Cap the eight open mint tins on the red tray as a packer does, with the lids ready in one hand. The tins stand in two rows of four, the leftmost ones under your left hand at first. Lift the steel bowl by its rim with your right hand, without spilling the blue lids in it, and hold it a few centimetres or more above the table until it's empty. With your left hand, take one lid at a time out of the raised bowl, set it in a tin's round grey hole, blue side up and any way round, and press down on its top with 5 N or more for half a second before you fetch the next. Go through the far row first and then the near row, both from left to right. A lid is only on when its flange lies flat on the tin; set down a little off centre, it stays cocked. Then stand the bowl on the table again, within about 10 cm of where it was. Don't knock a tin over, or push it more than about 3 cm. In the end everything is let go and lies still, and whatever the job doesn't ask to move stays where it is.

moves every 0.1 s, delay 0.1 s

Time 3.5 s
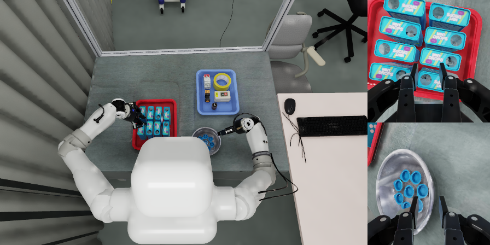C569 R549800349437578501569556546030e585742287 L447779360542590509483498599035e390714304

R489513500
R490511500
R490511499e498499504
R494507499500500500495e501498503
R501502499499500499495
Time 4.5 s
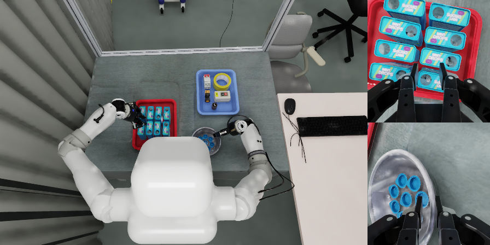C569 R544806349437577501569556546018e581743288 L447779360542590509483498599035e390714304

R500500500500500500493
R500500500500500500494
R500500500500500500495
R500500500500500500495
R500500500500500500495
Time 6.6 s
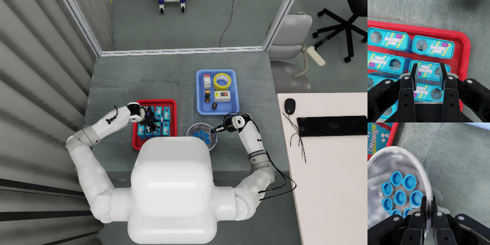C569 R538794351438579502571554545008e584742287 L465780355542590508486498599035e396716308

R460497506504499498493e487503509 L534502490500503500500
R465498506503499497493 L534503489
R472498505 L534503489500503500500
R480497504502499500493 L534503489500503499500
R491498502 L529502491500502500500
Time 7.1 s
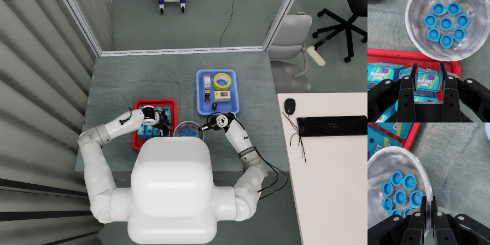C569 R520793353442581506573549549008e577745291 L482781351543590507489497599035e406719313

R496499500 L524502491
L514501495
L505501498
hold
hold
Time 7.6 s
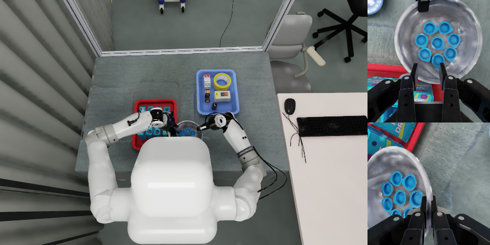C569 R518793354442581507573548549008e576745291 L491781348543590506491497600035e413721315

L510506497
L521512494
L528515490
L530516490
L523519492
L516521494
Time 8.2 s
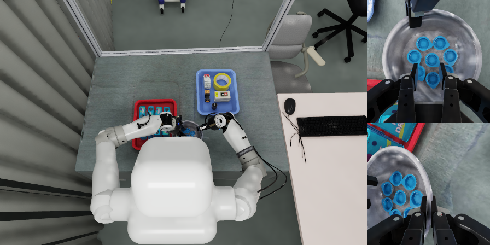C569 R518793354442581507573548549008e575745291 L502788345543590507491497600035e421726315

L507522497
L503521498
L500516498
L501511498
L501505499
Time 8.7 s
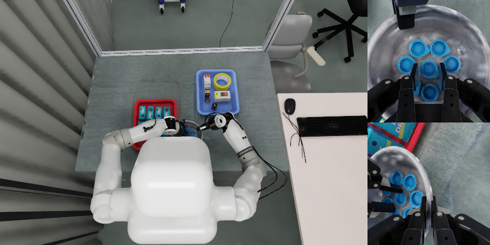C569 R518793354442581507573548549008e575745291 L505797345543590507491497600035e426730314

L500502499
L500502499500501500494
L500503499500501500494
L500502500500501500491
L500500500500500500494
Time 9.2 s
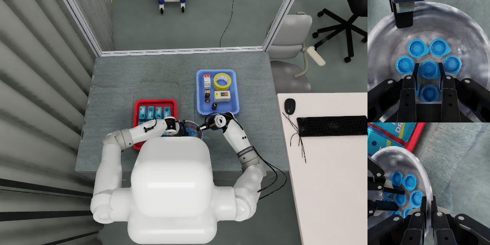C569 R518793354442581507573548550008e575745291 L505798344543590506492497600030e426730314

L500500500500500500495
L500500499500500500495
L501500499500500500495
L501500500500500500505
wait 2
L500485500
L500471500
L488462509500497500500
L475462514500494502500
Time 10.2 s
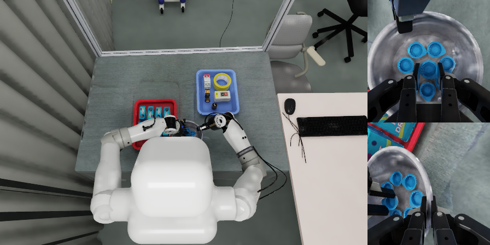C569 R518793354442581507573548550008e575745291 L504791344542590505491498600030e423728315

L456477523500490504500
L445492527499488504500
L438499529498486505500
L438498529499486505500
L439498529499486505500e475494490
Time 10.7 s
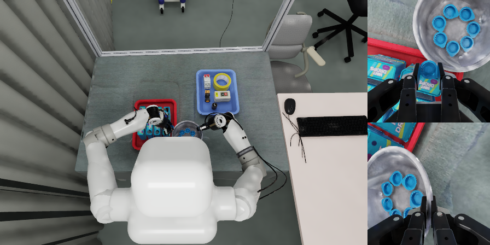C569 R518793354442581507573548550008e575745291 L480784355534593510472499596030e409721314

L439498528498485505500e480495491
L440500527498485505500
L439499527498486505500
L449499524499488504500
L458500520499489504500
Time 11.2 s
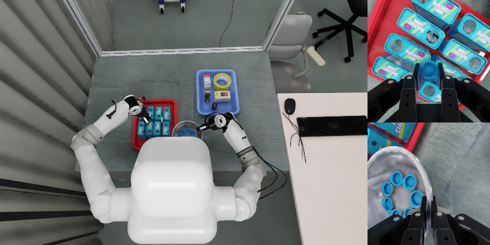C569 R518793354442581507573548550008e575745291 L451784367523596514451499587029e400717311

L477508511499494502500
L491515505
L499512501
L500505499
hold
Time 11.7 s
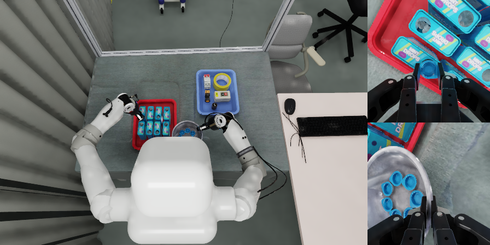C569 R518793354442581507573548550008e575745291 L440788373518597515443498582029e401717311

hold
L500502500
L500504500
L500505500
L501504500
L502503501
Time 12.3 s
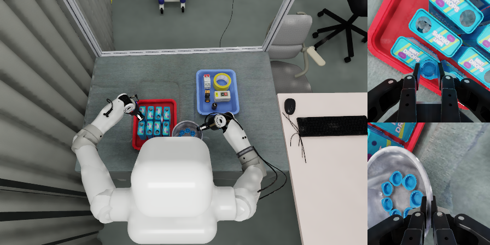C569 R518793354442581507573548550008e575745291 L440789373518597515443498582029e401718310

L503502502
L502502501505501493500
L500501500510501486500
L494502497506499492500
L495502497
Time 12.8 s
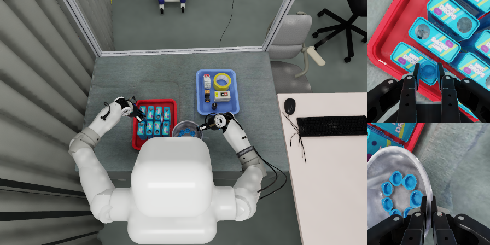C569 R518793354442581507573548550008e575745291 L441790374529593522444498583029e398719308

hold
hold
hold
L500500500500500500514
L500500500500500500506
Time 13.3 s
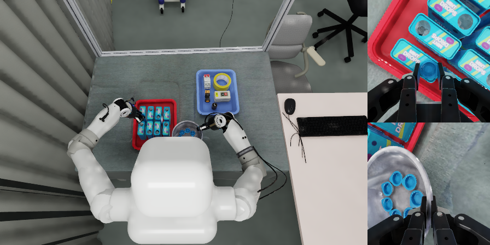C569 R518793354442581507573548550008e575745291 L440790373530593523443497582031e396719306

L500496500
L500492501
L501493503500500499473
L503497504500500499474
L502501503500500500485
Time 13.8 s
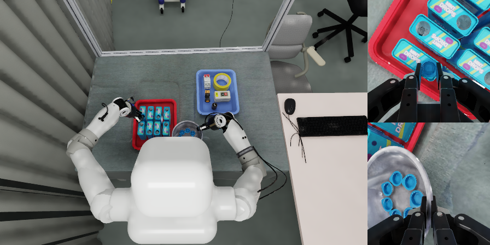C569 R518793354442581507573548550008e575745291 L440789373530593523443498582018e396719306

L503503501
L500505499
L499508496
L498508496
L498507496
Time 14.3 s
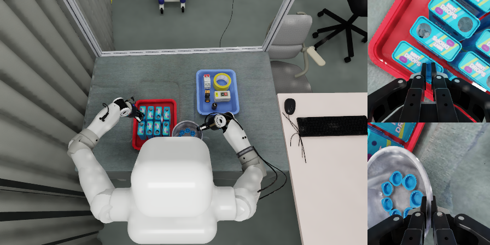C569 R518793354442581507573548550008e575745291 L441790374531592524443497582010e397719307

L498506496
L498506495
L498506495
L498506496
L498506496
L498506496
L498506496
L498506496
L498506496
L498506496
L498506496
L499503497
L500499499
L500491500
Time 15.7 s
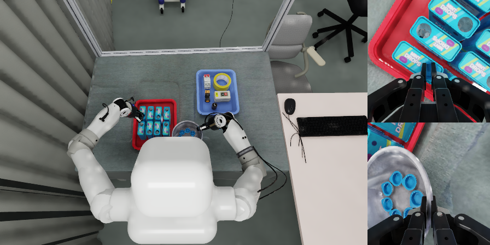C569 R518793354442581507573548550008e575745291 L441790374531592524443497582010e397719307

L501484501
L519482497501502500500
L535483491501504500500
L551492485500507500514
L557499483500508500514
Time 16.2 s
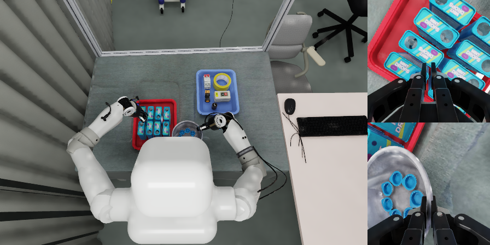C569 R518793354442581507573548550008e575745291 L450784371530593522446497584012e398718308

L560502481500509500509
L559503480500508500500
L559503480499508500512
L560503480499508500512
L556502482500508500508e538513507
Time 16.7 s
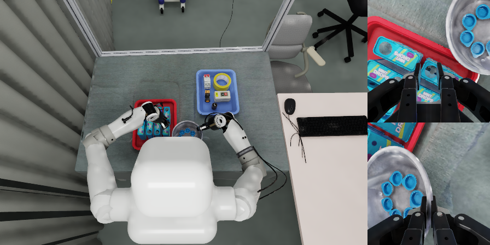C569 R518793354442581507573548550008e575745291 L479785362532593518458497591030e411723313

L552502483500507500500e537512505
L539502487499505500500
L526501491500504500500
L511500497
L504500499
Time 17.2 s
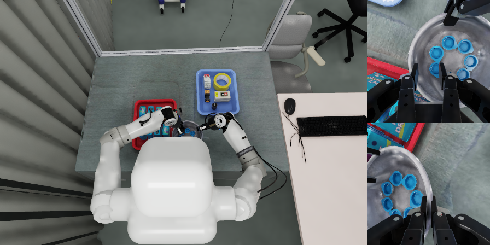C569 R518793354442581507573548550008e575745291 L499786355533593514466497594034e425727316

hold
hold
L510506498
L519511495
L517516494
L511520496
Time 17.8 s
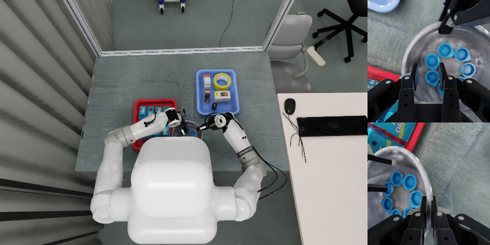C569 R518793354442581507573548550008e575745291 L504789355533593515466497594034e429728316

L504521497
L502520497
L500514499
L501509498
L501505499
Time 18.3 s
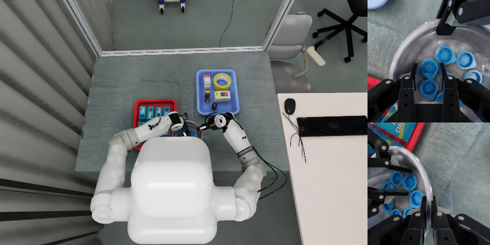C569 R518793354442581507573548550008e575745291 L505798354533593515466497594034e433731314

L500503499
L500502500500500500495
L500502499500500500495
L501501499500500500491
L501500499500500500493
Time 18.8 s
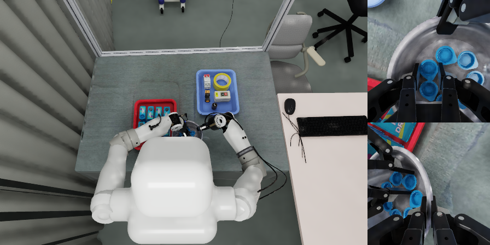C569 R518793354442581507573548549008e575745291 L505799354533593515466497594030e433732314

L501500499500500500495
L500500499500500500495
L500500499500500500495
L500500500500500500505
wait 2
L500484500
L500468500
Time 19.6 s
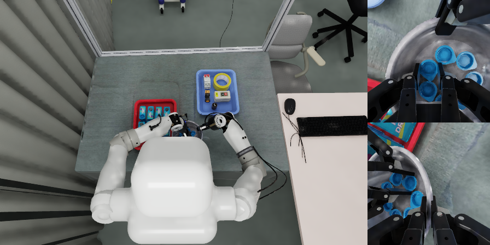C569 R518793354442581507573548549008e575745291 L505798353533593515466497594029e432731314

L487461512501498498500
L472463520502495497500
L453479530503491496500
L444492534504489494500
L438499535503488495500
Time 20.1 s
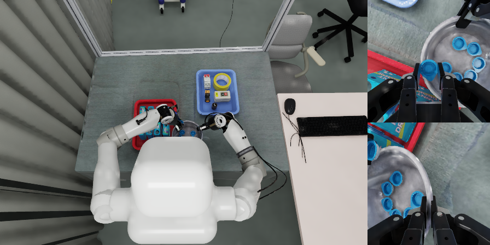C569 R518793354442581507573548549008e575745291 L492783362536591520458496591029e420726315

L439499534502489495500
L438499536503488494500
L438499536503488494500e477498489
L446501529502489495500e485500491
L456502524502490496500
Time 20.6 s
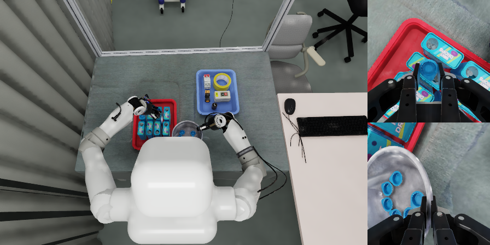C569 R518793354442581507573548549008e575745291 L462783380540586533441497581029e405724310

L474510514501495498500
L489517507
L499512501
L501504499
hold
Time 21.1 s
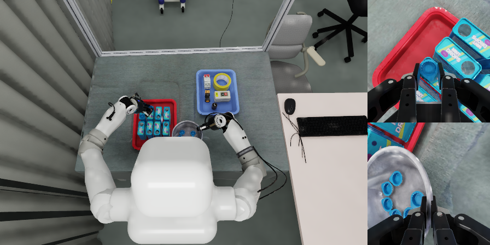C569 R518793354442581507573548549008e575745291 L452788385540584536436497577029e404725309

hold
L501502500
L501505500
L500506500
L500505500
L498503498
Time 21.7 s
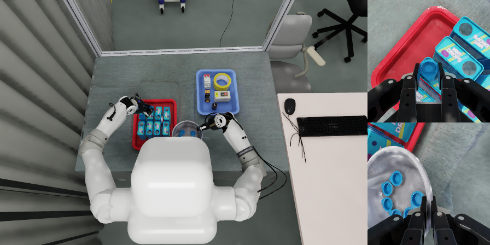C569 R518793354442581507573548549008e575745291 L452789385540584536436497577029e405725309

L496502495
L496502496
L498501499496500505500
L500502500492500510500
L502501502493500508500
